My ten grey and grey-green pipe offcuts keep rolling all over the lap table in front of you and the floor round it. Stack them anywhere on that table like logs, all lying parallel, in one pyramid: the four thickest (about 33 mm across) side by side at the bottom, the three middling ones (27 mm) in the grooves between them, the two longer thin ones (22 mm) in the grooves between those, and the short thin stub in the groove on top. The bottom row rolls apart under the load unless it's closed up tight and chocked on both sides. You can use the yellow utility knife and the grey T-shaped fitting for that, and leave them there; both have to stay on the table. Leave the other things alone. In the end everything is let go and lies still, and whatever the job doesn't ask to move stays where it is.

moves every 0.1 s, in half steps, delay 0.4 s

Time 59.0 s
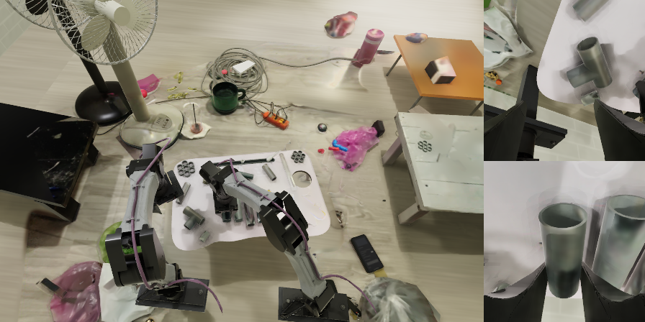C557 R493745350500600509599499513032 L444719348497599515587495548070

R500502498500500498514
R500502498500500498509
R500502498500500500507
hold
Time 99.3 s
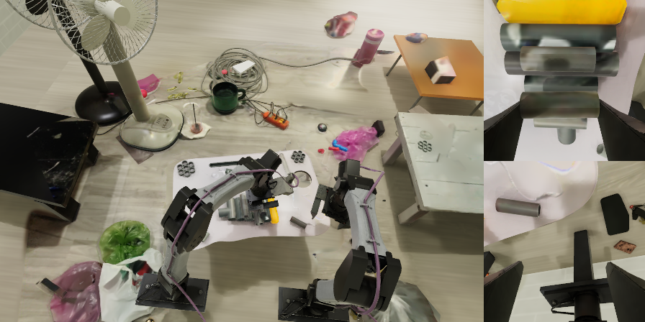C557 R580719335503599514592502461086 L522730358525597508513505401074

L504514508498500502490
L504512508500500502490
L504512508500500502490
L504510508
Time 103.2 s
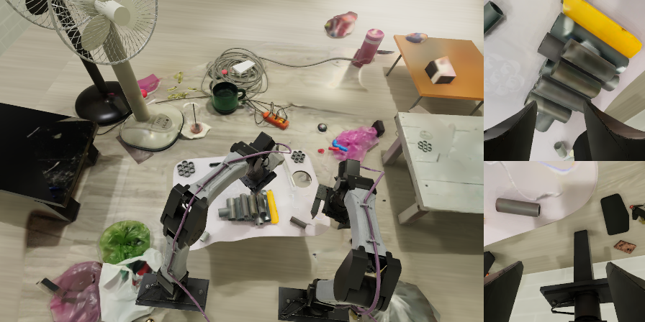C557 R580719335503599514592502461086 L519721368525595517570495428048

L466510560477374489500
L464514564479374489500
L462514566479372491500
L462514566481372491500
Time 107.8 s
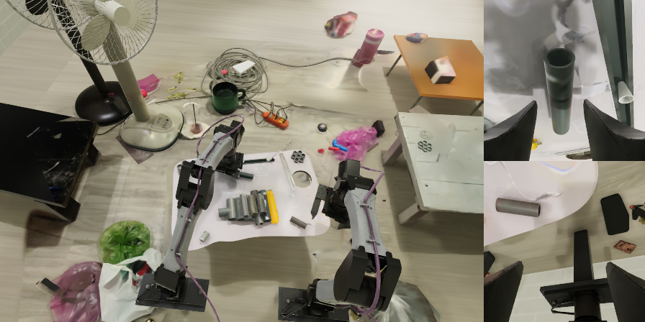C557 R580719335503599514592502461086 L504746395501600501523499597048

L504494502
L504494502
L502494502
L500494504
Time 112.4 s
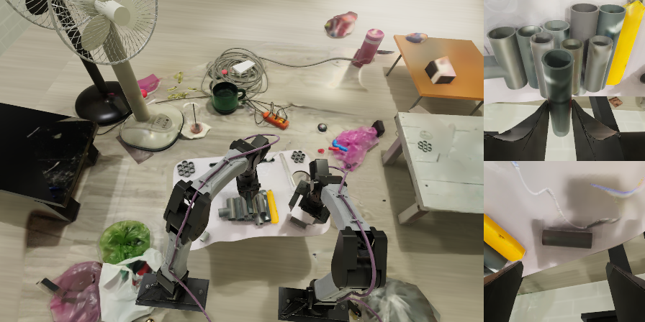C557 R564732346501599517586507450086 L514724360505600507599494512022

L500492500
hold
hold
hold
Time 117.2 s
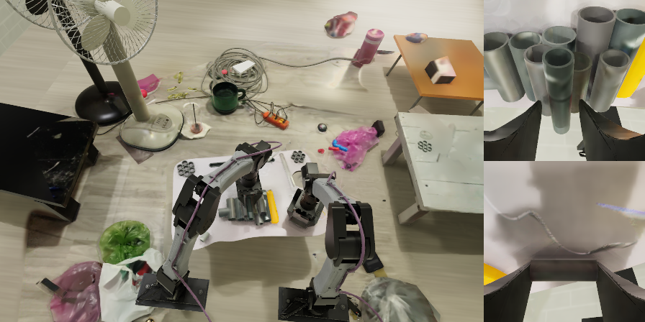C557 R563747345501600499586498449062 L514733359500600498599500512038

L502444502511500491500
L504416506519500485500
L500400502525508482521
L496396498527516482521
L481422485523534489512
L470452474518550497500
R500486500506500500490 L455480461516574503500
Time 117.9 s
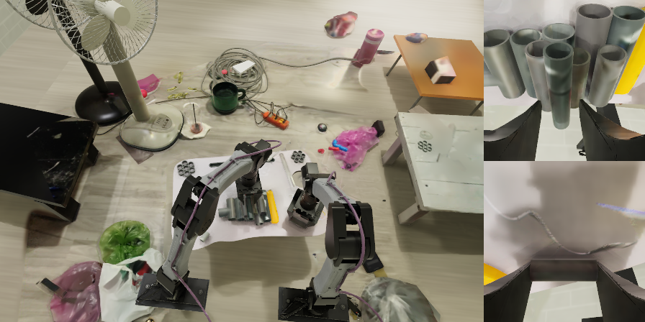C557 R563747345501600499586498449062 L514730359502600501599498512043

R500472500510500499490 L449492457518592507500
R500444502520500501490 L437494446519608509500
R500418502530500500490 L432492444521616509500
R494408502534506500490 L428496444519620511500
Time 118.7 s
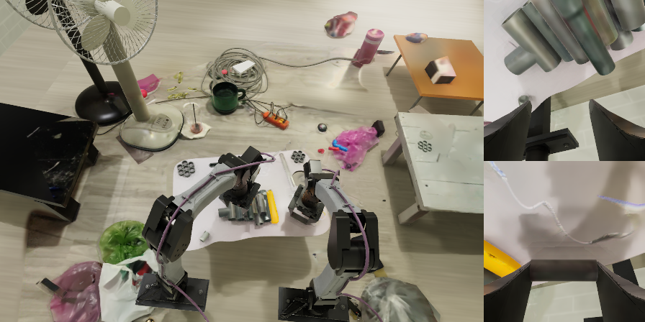C557 R563736347501599514586506449062 L501722347509599510582498443059

R410450542506570504490 L437516458519624513500
R391456547506586506490 L442516464521620511500
R383462549506600506490 L448516469521618511500
R395468545508600503490 L461514480521606511500
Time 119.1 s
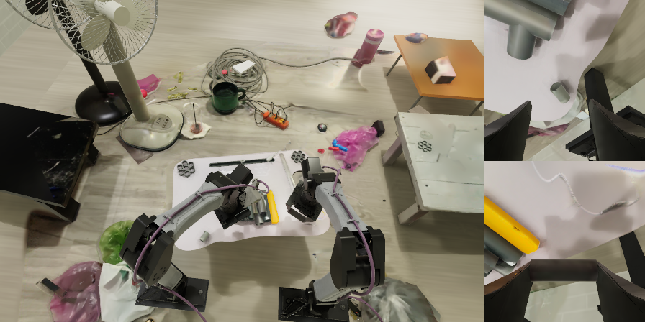C557 R557729346502599515581507441062 L492725338508599510544505410059

R411472544510598503490 L473514488519594511500
R442486536510582499490 L486514497516574507500
R464500530508568498490 L494514502516556503500
R485520519502548494490 L498508504512536501500
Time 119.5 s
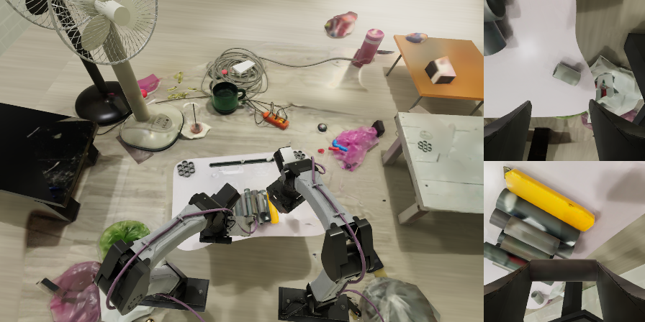C557 R537721352505599515556509417063 L482729329509599511488512401059

R497532512498534492490 L498502502508522501500
R504526506498520492490 L500498504506512500500
R506512504500512494490 L500496504506508500500
R506500502502506496490 L500496502506506500500
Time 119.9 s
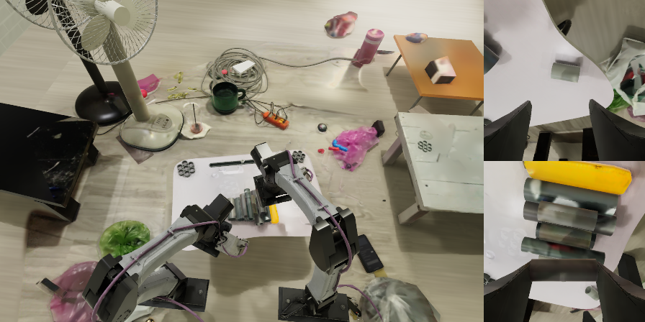C557 R526719357510599514522511403063 L480732327510599513455516412059

R504498502
R506498500
R506500500
R504500500
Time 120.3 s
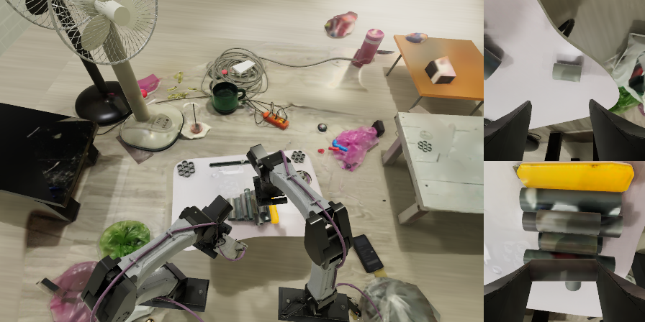C557 R525723358513599511512509401063 L480732328511598514450518415059

hold
hold
hold
hold
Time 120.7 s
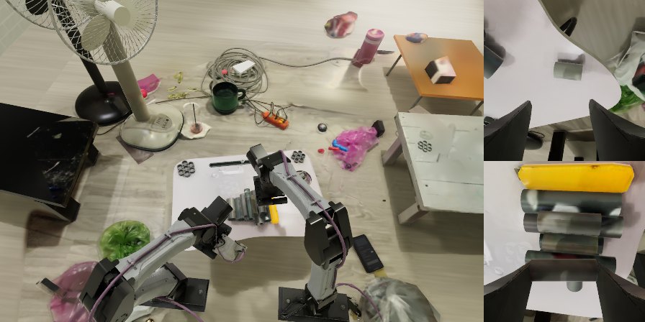C557 R526723358514598511511509401063 L480732328511598516448519416059

R498518500494502496490 L496520504494498502500
R496536500488504493490 L493538508488496507500
R494534502490504495490 L490536503487496509500
R496522502494502496490 L490522499488496505500
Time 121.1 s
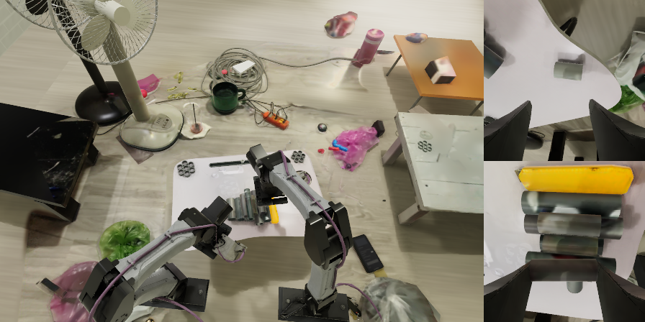C557 R526723358515598511511510401063 L480732328511598516448519417059

R498504502 L496508500
R498498504 L496506500
L498506498
L498504498
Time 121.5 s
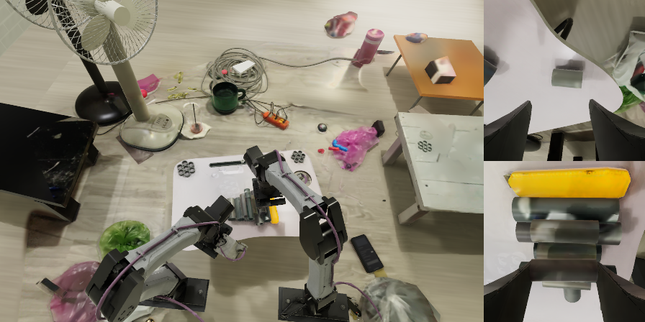C557 R526728358518598506510504401063 L479736328507599512448515416059

L500504498
R500512500496500498490 L500518500492500502500
R500520500494500498490 L498528500490500507500
R500520498 L498526500492500506500
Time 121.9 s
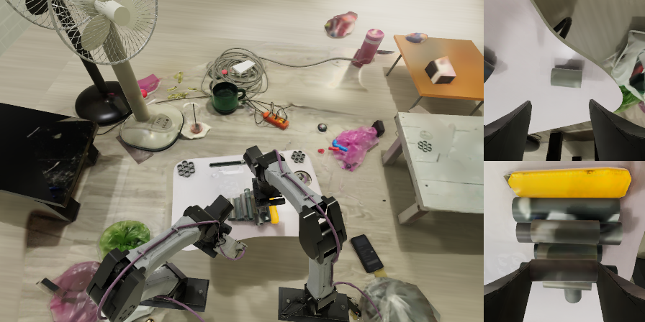C557 R525727358518598506510504401063 L479736329507599512449514415059

R500516498496500498490 L496524498492500506500
R500512498 L498520498494500504500
R500514498496500498490 L498522498492500506500
R500514500 L498520498494500504500
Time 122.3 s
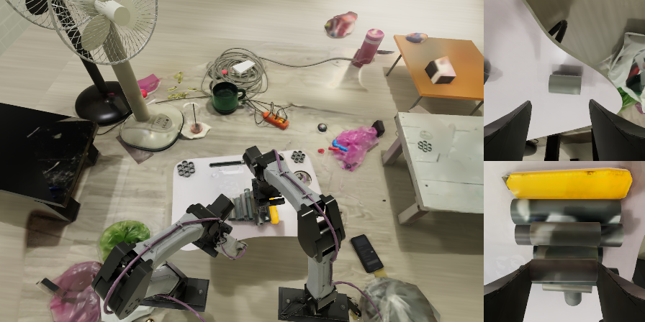C557 R525729358519598504510502401063 L479740329505600508449509415059

R500512500 L498514498496500504500
R498510500 L498512498496500504500
R498510500498500500490 L498514498494500504500
R498512500 L498514500494500504500
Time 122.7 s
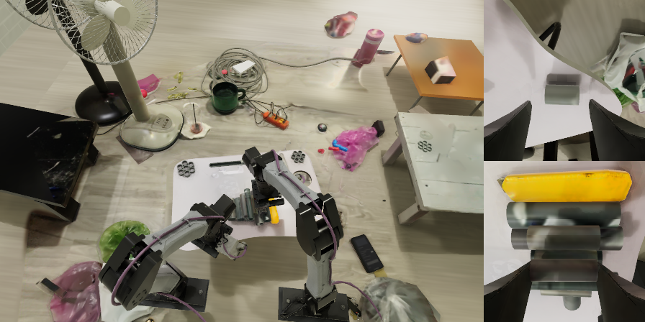C557 R525731358520598502510500401063 L479743329502600504449504414059

R500510500 L500508500
R498506500
hold
hold
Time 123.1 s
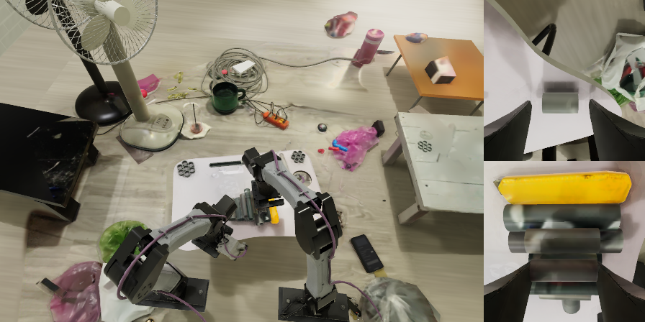C557 R526732358521598501510499401063 L478746328500600501448501414059

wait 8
R502502498
R502502496498500500518 L502498504502500500460
R502502496498500500518 L502498504502500500460
R502502496498500500516 L500498502502500500460
L500498502502500500467
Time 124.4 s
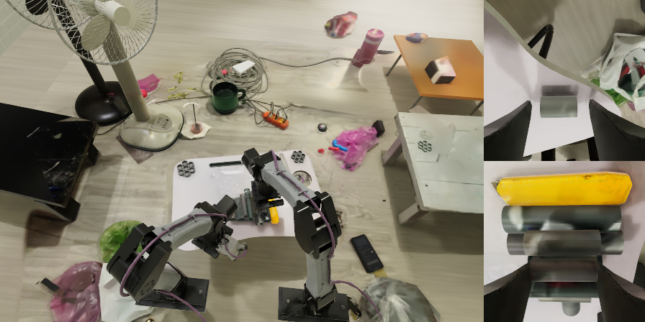C557 R526733358521598501510499401063 L478747328499600499448499414059

L500498502500500500467
L500498502500500500467
hold
R500486500502500502500 L500484502506500496490
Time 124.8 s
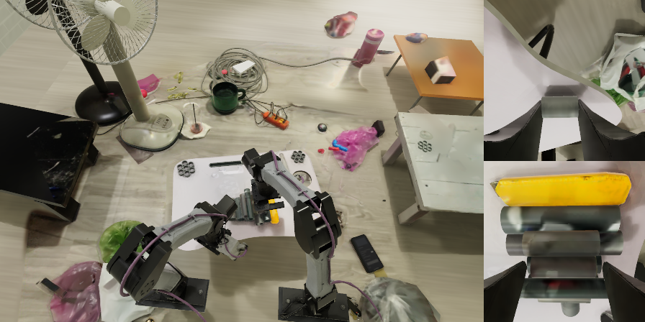C557 R526733358521598500510498401079 L478747328499600500448499414035

R500472500506500504500 L502470502510500493490
R498444504514500507500 L502448504517500487490
R498418506523500511500 L500436502519500485490
R504402506527498514508 L502444500513498489490
R514402505525496514508 L502458500504494496490
R536430506517492513505 L519468509498486496490
R557454506509488509500 L537466520496478492490
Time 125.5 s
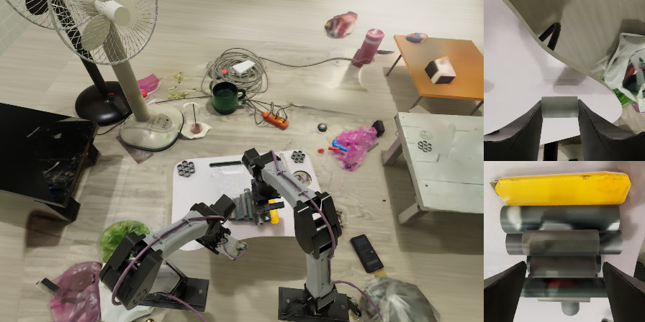C557 R525732358520598502510500401079 L479742329504600506449507415035

R593474512504484508500 L566460538495468488490
R613478517506478508500 L587454549493462484490
R633476516510472505500 L606446558493456478490
R643472515514470503500 L614442559492452474490
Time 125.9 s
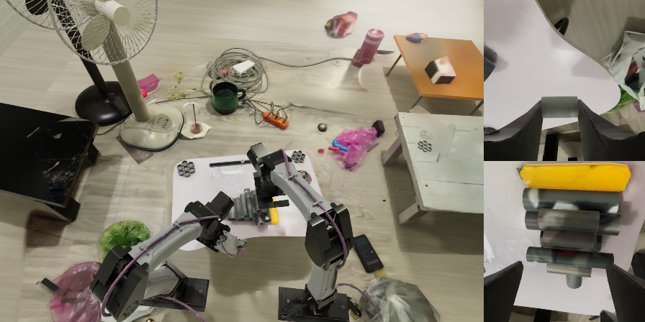C557 R527721358514598511512510401086 L480734330507599509452511413035

R645474511518466501500 L620442561492450472490
R643478507520466499500 L622448559490450473490
R624478502520466497500 L611456551488452475490
R606478499520468495500 L599464542487454477490
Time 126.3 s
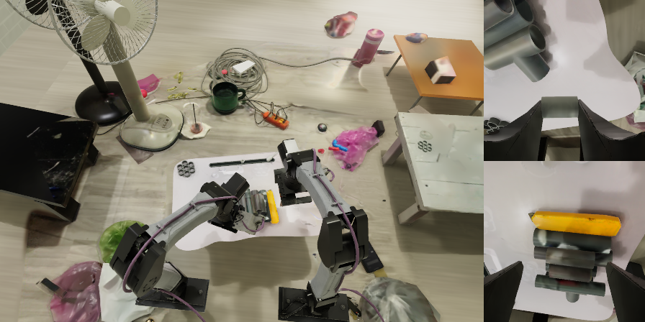C557 R547721362510599513515511402086 L494726342514598511469515406035

R578476499518470493500 L576482525485462483490
R560474498516476493500 L559496514485468487490
R532474500514482495500 L536520502484478497490
R516474499512488497500 L524532497484484501490
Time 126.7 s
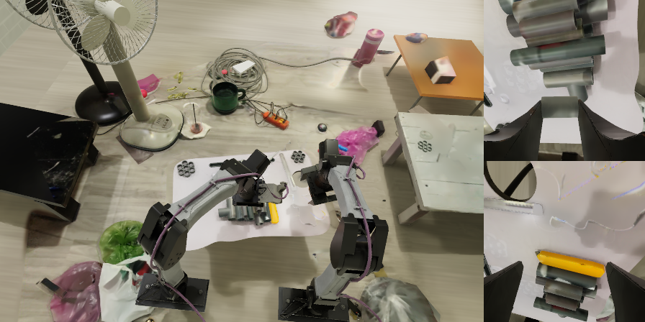C557 R571721364507597522525519405086 L513716355525596515494517402035

R506472500510492499500 L513528491486490503490
R506472502510496499500 L509516489490496501490
R508472501510498499500 L509502489
R508472501510500497500 L509498491
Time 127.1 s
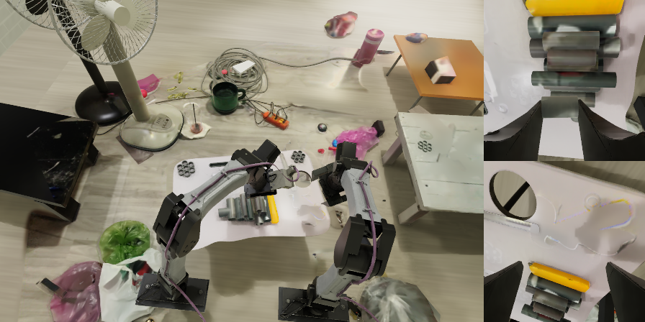C557 R580721364507596526534522409086 L522716360528595514510512401035

R506476502508500498500 L507500492
R504486502 L507500492
R504494502 L505502492
R502498502 L506502494
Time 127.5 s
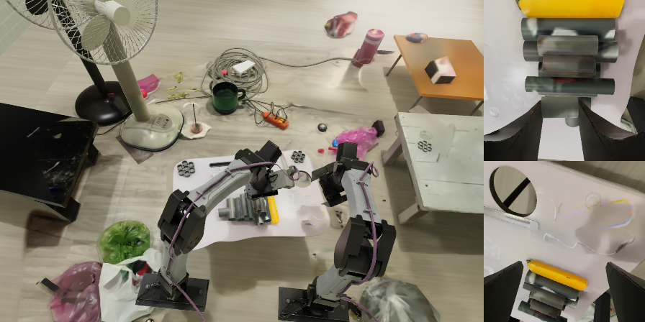C557 R580720364506596528536524410086 L522718360527596511512508401035

L502502498
hold
hold
hold
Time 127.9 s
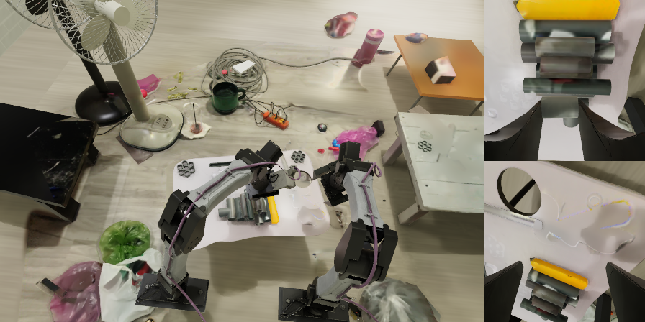C557 R580718364507595530537525410086 L523718359527596510512507401035

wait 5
L500514500498500504490
L500526498496502506490
L500536498493502508490
L500536496493502508490
L500532498495502508490
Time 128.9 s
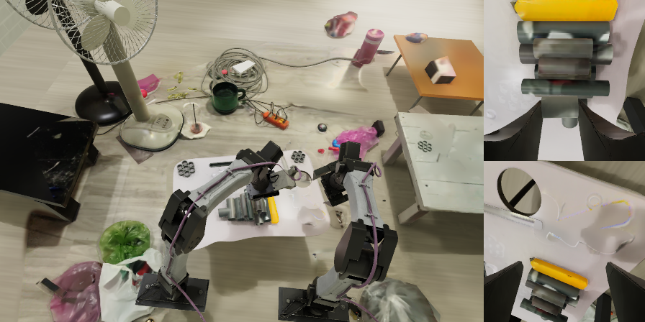C557 R580718364507595530537525410086 L523719359527596510512507401035

L500518498
L500514498
L500514500498502504490
L498518500
